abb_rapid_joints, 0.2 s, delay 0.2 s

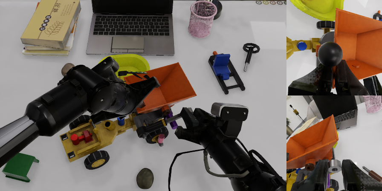R joints 16 83 -25 -9 -41 37, 351 -156 140, 87 38 -31, 22 -87 -45, 20. L joints -43 111 -94 2 49 -69, 364 -26 161, 40 -35 -85, 29 -83 47, 3. Camera 6 -37 726, 56 -1 -83, -1 -100 0
T_ROB_R: MoveAbsJ [16.1,83.0,-25.1,-9.2,-41.0,36.8], vmax, fine, tool0;
T_ROB_R: g_MoveTo 19.5;
T_ROB_L: MoveAbsJ [-42.7,110.9,-93.9,2.3,48.7,-69.0], vmax, fine, tool0;
T_ROB_L: g_MoveTo 2.9;

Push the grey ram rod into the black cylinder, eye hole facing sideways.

T_ROB_R: MoveAbsJ [13.4,85.1,-26.4,-18.4,-42.5,46.5], vmax, fine, tool0;
T_ROB_R: g_MoveTo 0.0;
T_ROB_L: g_MoveTo 0.4;
